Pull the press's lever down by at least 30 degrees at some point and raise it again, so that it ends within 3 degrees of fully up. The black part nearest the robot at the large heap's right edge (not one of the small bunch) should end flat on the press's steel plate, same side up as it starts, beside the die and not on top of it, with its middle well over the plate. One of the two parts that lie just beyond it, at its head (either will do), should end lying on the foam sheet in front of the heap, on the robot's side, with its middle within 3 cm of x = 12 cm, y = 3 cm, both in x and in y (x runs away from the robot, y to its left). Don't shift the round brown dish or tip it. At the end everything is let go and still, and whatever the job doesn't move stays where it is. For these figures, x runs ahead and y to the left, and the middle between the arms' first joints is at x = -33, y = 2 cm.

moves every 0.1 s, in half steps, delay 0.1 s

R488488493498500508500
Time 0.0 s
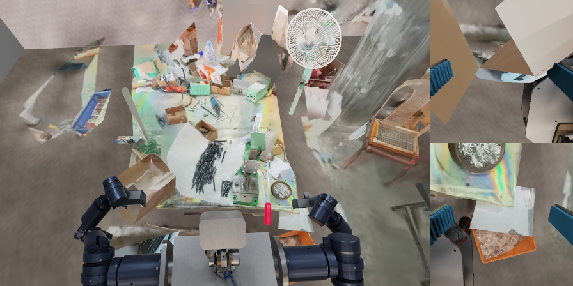C556 R611797356500596528600498506092e644776306 L395794350501600503600499506092e358760310

R475474485497500518500
R459460476495498526500e507488522 L504500502
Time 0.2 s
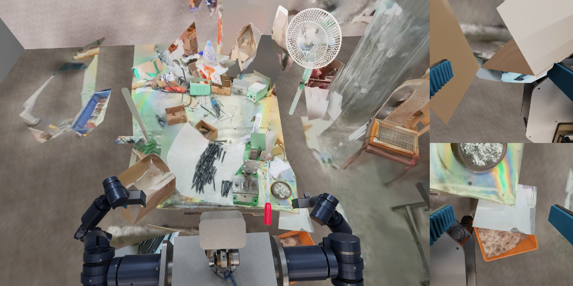C556 R610796355497596527600502506092e643776307 L395794350501600503600499506092e358760310

R450450471492498534500e514480529
R450444469494498534500
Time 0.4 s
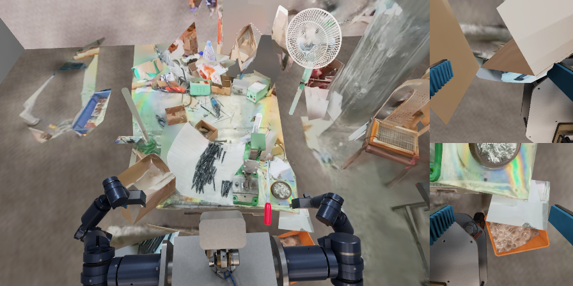C556 R605792352486596524599513505092e643775309 L395794350501600503600499506092e358760310

R448444469494498534500
R448446469492496536500e523482511
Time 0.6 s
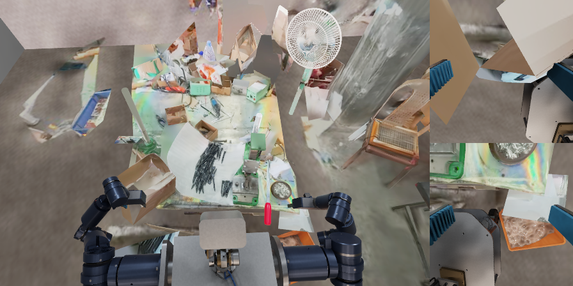C556 R600786349474594522597526504092e644774312 L395794350501600503600499506092e358760310

R450446467492498536500e544476497
R454446467492500534500
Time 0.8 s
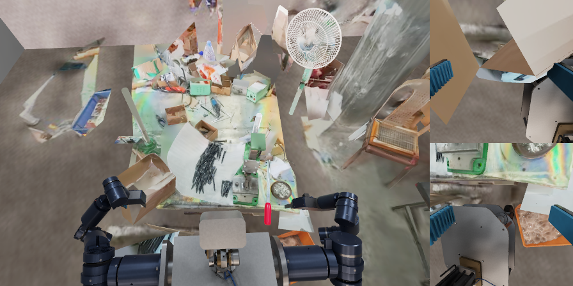C556 R594781345461590518592539504092e645772313 L395794350501600503600499506092e358760310

R450446467494498534500
R448446467494498534500e531490480
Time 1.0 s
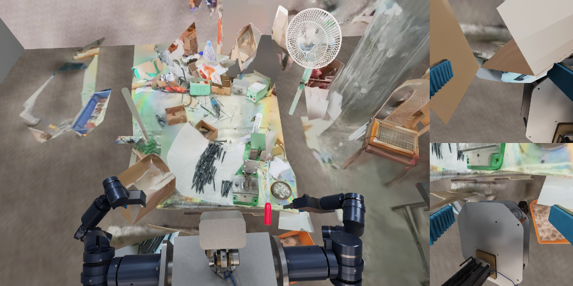C556 R589775342450585516586550502092e648771312 L395794350501600503600499506092e358760310

R450446467494498534500e534492472
R454448465492498534500
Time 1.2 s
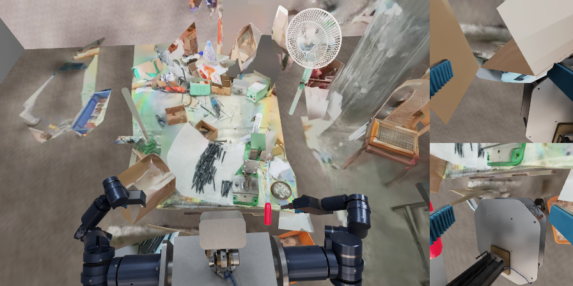C556 R583769339439578514579561501092e650771310 L395794350501600503600499506092e358760310

R450446465492498534500
R450446465492498534500
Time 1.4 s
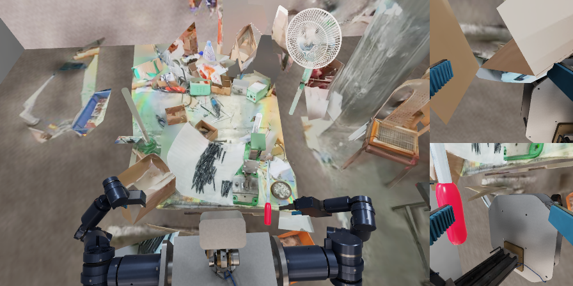C556 R579763336430571511571571499092e651771308 L395794350501600503600499506092e358760310

R450446465492498536500
R463462474495500526500
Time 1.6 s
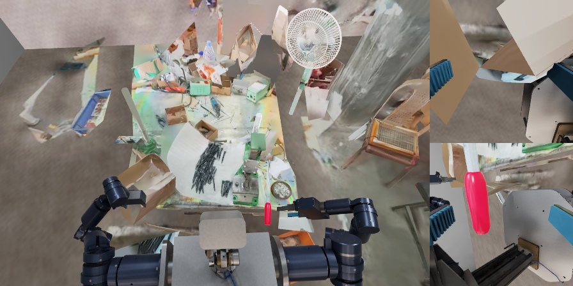C556 R573758332421561509561579496092e649774306 L395794350501600503600499506092e358760310

R477476483497500514500
R488488491500498506500
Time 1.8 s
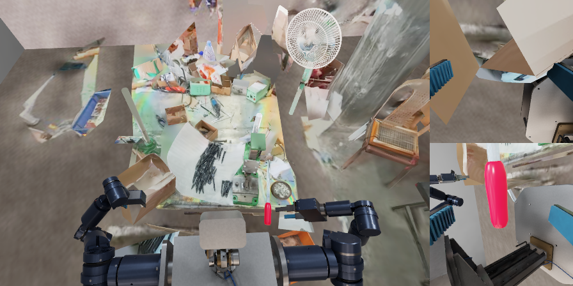C556 R570754330417555508555584494092e647776305 L395794350501600503600499506092e358760310

R496496496
Re504498494
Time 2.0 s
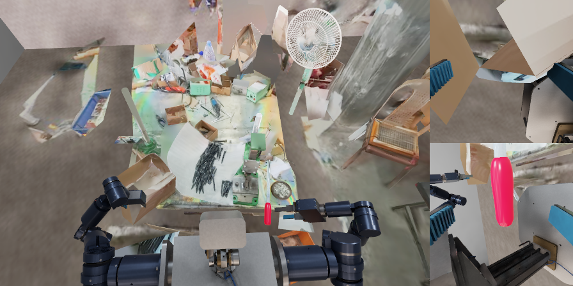C556 R569753330416554508553584494092e647776305 L395794350501600503600499506092e358760310

Re506498494
hold
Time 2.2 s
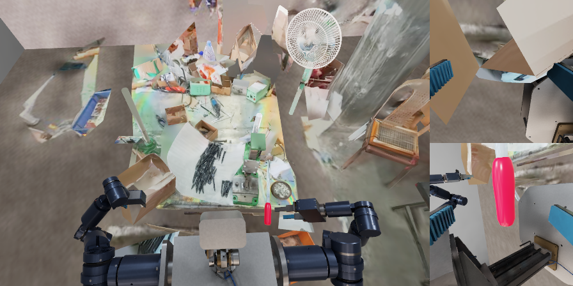C556 R569753330416553508553585494092e647776304 L395794350501600503600499506092e358760310

hold
hold
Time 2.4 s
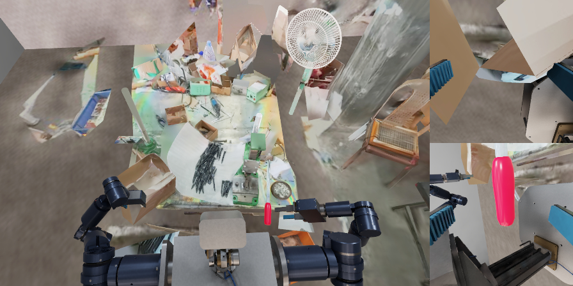C556 R569753329416553508553585494092e647776304 L395794350501600503600499506092e358760310

R490510505500500500460 L500480500
R479520511500500502460 L500460500
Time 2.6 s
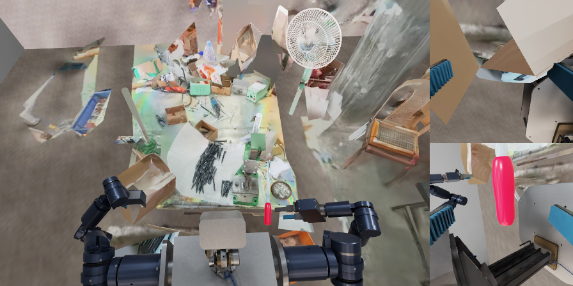C556 R569753330416553508553585494083e647776304 L395794350501600503600499506092e358759311

R467526512500500502474 L500436502e474438531
R461530512500500500491 L500420502e466416536
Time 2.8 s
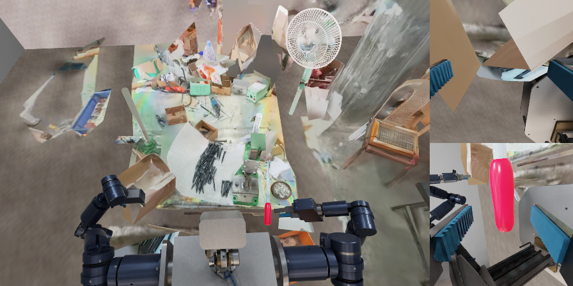C556 R566756331415553508552585494054e644778303 L395789350501600503600499507092e357756313

R457530510 L516422509
R456528505 L535428516504500500500
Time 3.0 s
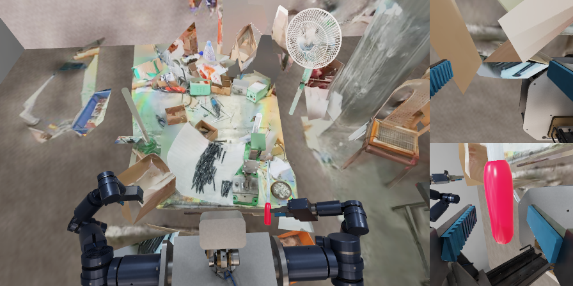C556 R562759332416553508553585494049e639781302 L396780351501600503600499507092e355748318

R464522502 L557456525510500501500e515444549
R474516501 L572482530512500503500e520452543
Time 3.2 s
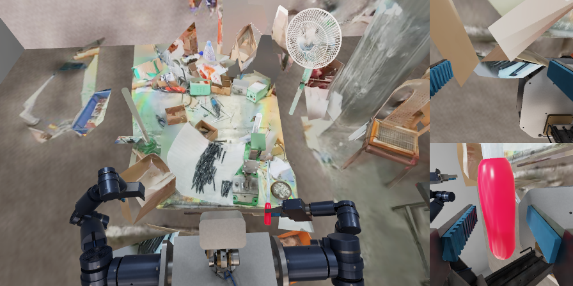C556 R557762333416553508553585494048e635783301 L401774353501600505600498507092e357743323

R486524503504498500500 L574498532512498503500
R496534504506498500500 L578504535512498501500
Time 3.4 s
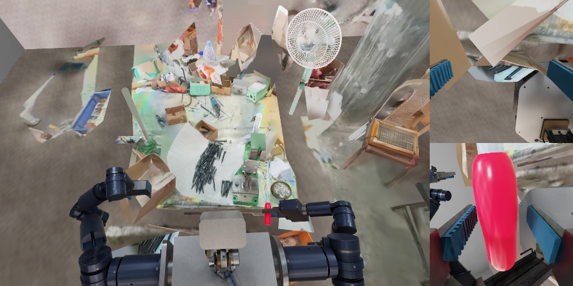C556 R555764333416553508553585496048e632784299 L408773356500600509600499508092e360739328

R501554510508502500500e488518425 L580508533512498501500e546480539
R503574516512502499500e481518407 L580508533512500503500e546476539
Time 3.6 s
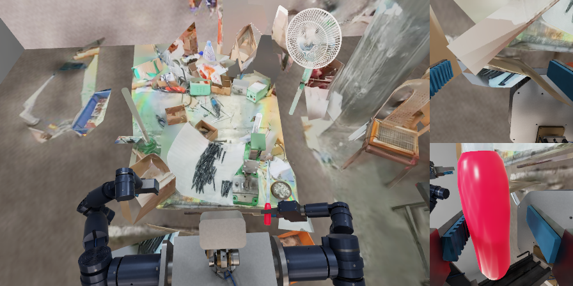C556 R555768334415552509552585500048e630786293 L417774359500599513600499509092e366738333

R503586526512502499500 L576506532510500503500
R502590534512502499500 L580506533510498501500
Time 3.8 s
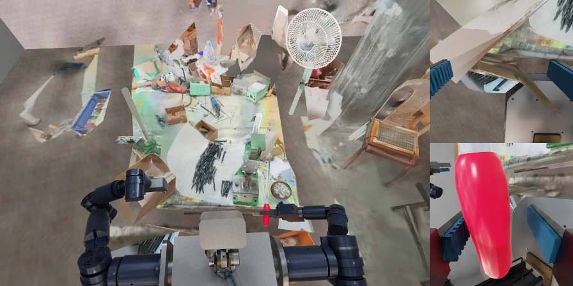C556 R554776336415552512553585505048e628788283 L425775363498599517600500509092e371736337

R504586540512502499500 L580508533512498501500
R505582544512502499500 L578508531512498503500
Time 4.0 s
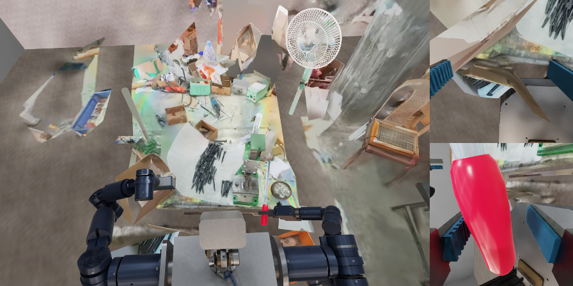C556 R555786339416552515553584510048e625789276 L433775366498598521599500511092e378736340

R505572546512502499500 L578508531510498503500e585520517
R505562546510502499500 L580508533510500501500e590526511
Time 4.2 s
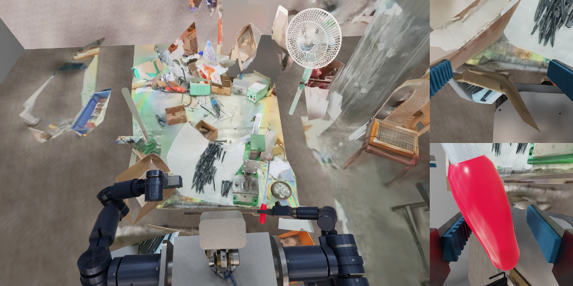C556 R555794344416551517553583515048e623790272 L441776370497597525599500512092e386737342

R506544540508502498500 L580514531510498501500
R506532532506502498500e526494501 L578518531512498501500
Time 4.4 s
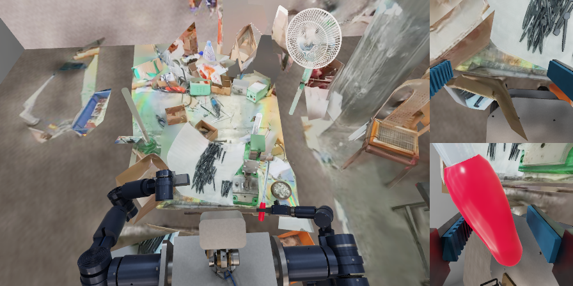C556 R555800348416551519554583518048e622790271 L450777374496596529599500512092e395739344

R505518518e538490498 L572528530508500500500e575530492
R504508506 L568538530504500500500e575540484
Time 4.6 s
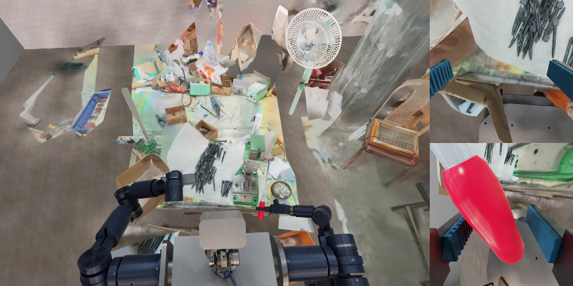C556 R555803351416551520554582519048e624789271 L458780377496594533599500513092e403741344

R502494492 L563552524
R501482482496500500500 L559558523
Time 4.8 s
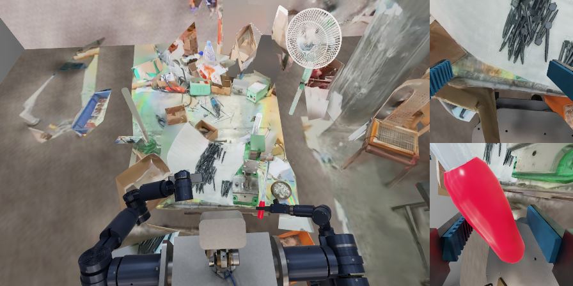C556 R556803351416551521554582519048e626789271 L465784380495594533599500513092e410744342

R498462466490500499500e534490498 L555560525e553536477
R499446454488500499500e538488500 L553560525e560542471
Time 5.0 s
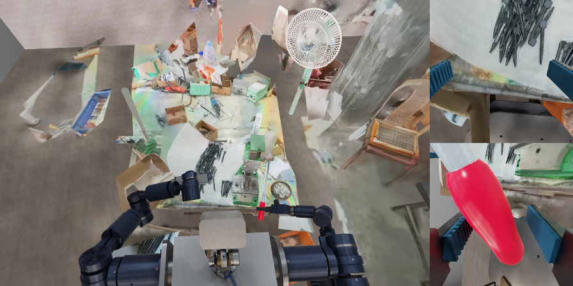C556 R555800349416551520554583516048e628788271 L471791383495594534599500513092e414747341

R499432450486500501500 L553564521
R497422450486500501500 L553562523
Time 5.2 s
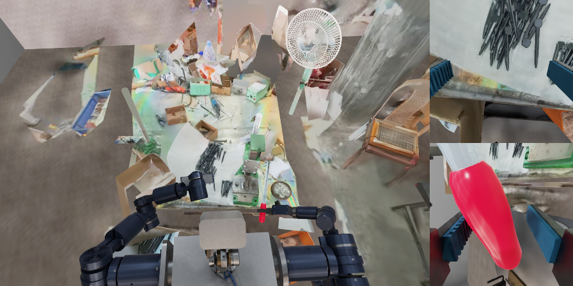C556 R555793344416551517553584512048e631787272 L476797386495594533599500513092e420751338

R499416456486498499500 L553562525
R500414464486498499500 L553562525e564518468
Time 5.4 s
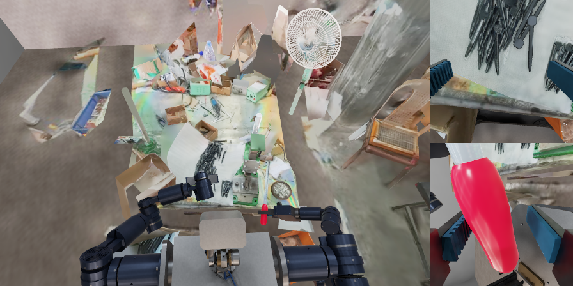C556 R555784339416552514553585506048e633787275 L482804389495594533599500514092e425752337

R499418474488498499500 L553560523e572518464
R499426480490498499500 L555562521
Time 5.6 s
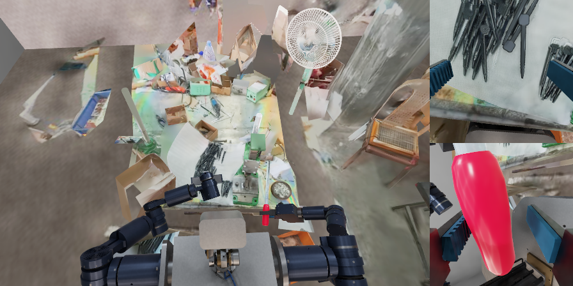C556 R555775335415552511553585500048e636785284 L487811391495594533599500513092e431753334

R501444488494498500500 L541544518
R500458494494500500500 L527528512
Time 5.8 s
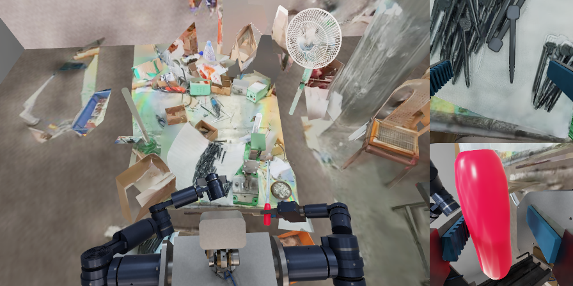C556 R555767333415552509552585497048e638783292 L492818393495594533599500513092e437752332

R500480498 L514514505e527504484
R500494500 L506502500e515508485
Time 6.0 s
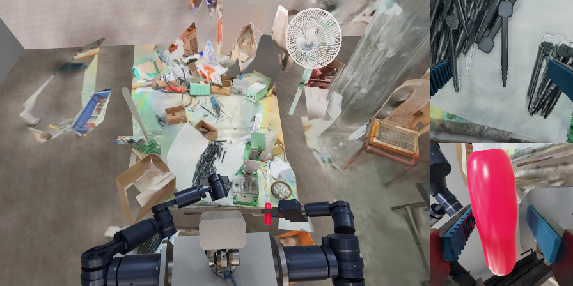C556 R555764333415553508552585494048e640782297 L494820395495594533599500513092e440751331

hold
hold
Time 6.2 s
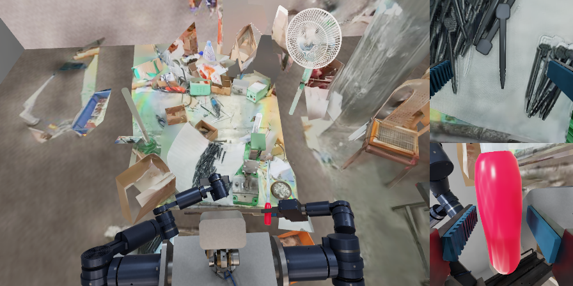C556 R555763333415553508552585494048e640781298 L495820395495594533599500513092e441752330

hold
R524486497502500500540 L500508504500500500460
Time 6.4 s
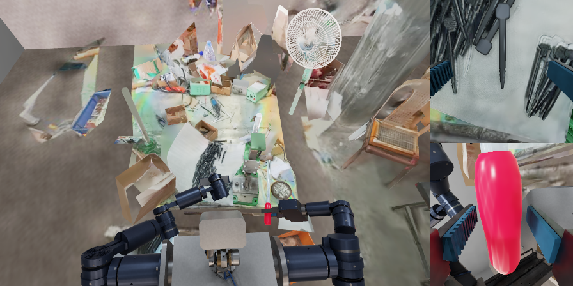C556 R555763333415553508552585494048e640781298 L495820395495594533599500513092e442752330

R548470497500500500540 L500518508500502500460
R570458494500500500526 L499524510500504500460
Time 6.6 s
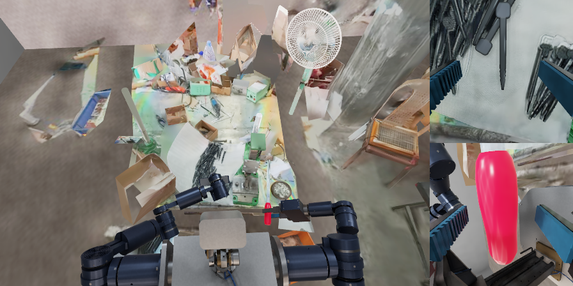C556 R558762332415553507553585495076e643780298 L495821395495594533599500513065e442752330

R583450493500500500505 L499528510500504500476e511508489
R572454494 L500526508500502500490e513508487
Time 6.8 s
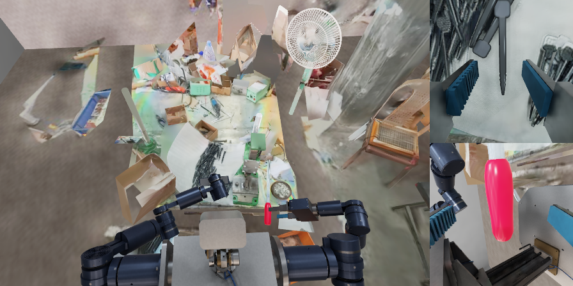C556 R566757331415553507552585495090e649776299 L494824396496594534599500511039e442752329

R560462495 L502522504500502500500
R532480498 L502514506
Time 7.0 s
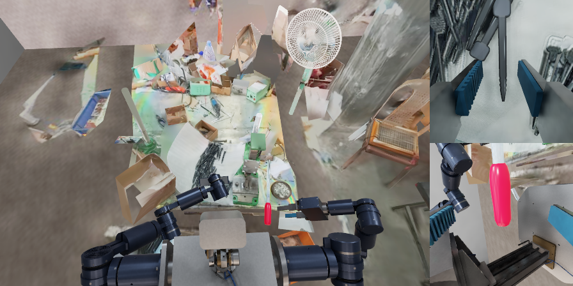C556 R573752331415553507552585495091e655772299 L494826397496594534599500511034e443753328

R508496500 L502512504
L500506502
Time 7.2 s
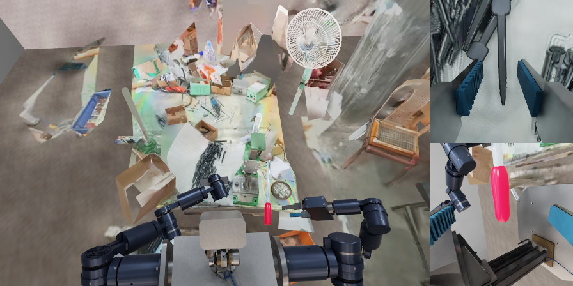C556 R576750331415553508553585494091e657771299 L495828398496594533599500510033e444753328

hold
hold
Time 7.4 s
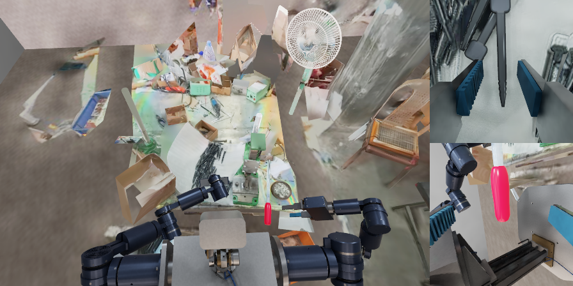C556 R576750331415553508553585494091e657771299 L495829398496594533599500510033e444753328

hold
L502502502500502500485
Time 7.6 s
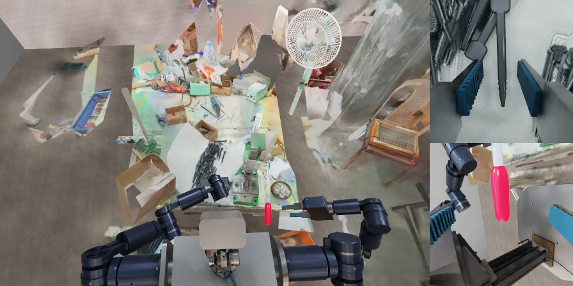C556 R576750331415553508553585494091e657771299 L495829398496594533599500510033e444753328

L502502504500502500485
L502502504500500500495
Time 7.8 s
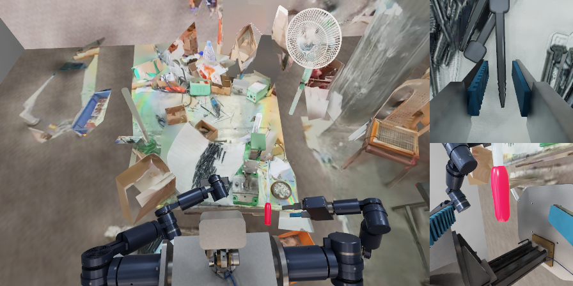C556 R576750331415553508553585494091e657771299 L495829398496594533600500509021e444753328

L500502504
L500502504
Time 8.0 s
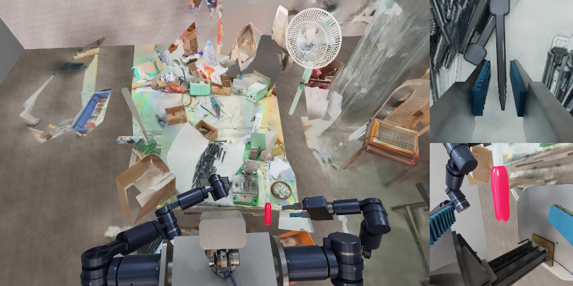C556 R576750331415553508553585494091e657771299 L495829398496594534600501509019e444752328

L502502504
hold
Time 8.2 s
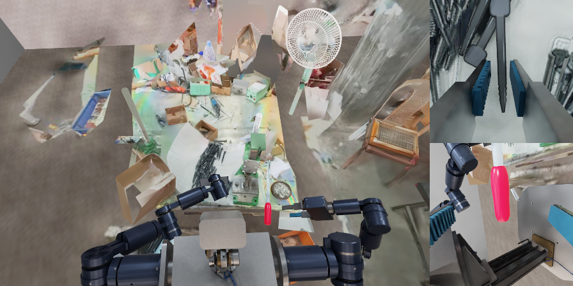C556 R576750331415553508553585494091e657771299 L495829399496594534600501509019e444752328

L500502500
L500504500
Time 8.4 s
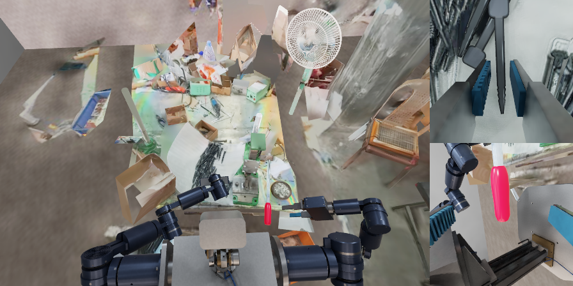C556 R576750331415553508553585494091e657771299 L495829399496594534600501509019e445751328

L500504500
L500504500
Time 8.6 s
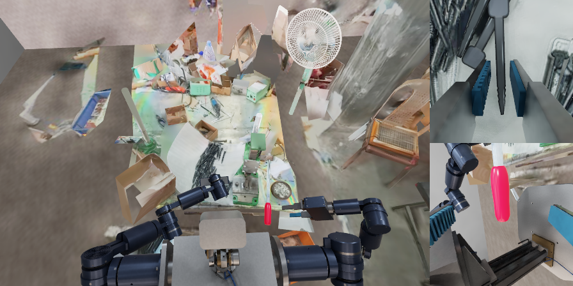C556 R576750331415553508553585494091e657771299 L495830399496594534600501509019e445751328

hold
Re500500500 Le502504496
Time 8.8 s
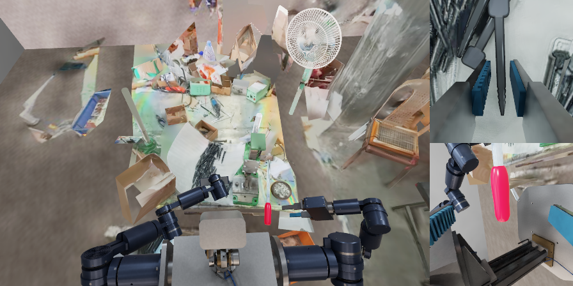C556 R576750331415553508553585494091e657771299 L495830399496594534600501509019e445751328

L500502500e502504496
L500504500
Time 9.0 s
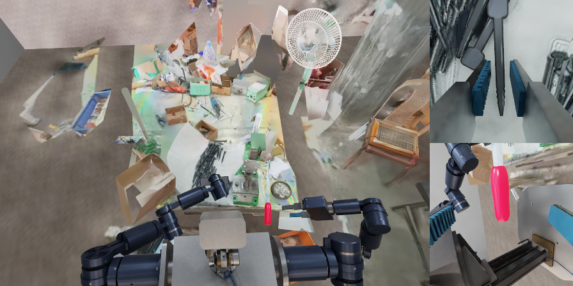C556 R576750331415553508553585494091e657771299 L495830399497594534600500509019e445751328

L500504500
L500504500
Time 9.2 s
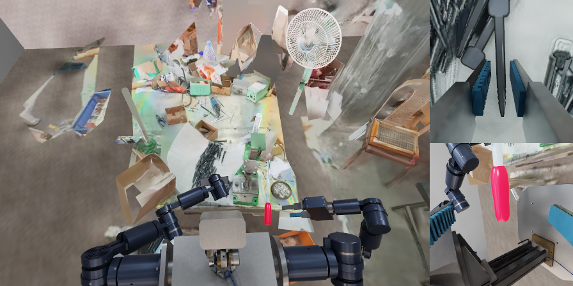C556 R576750331415553508553585494091e657771299 L495830399496594534600500509019e445751328

hold
Re500500500 Le498500500
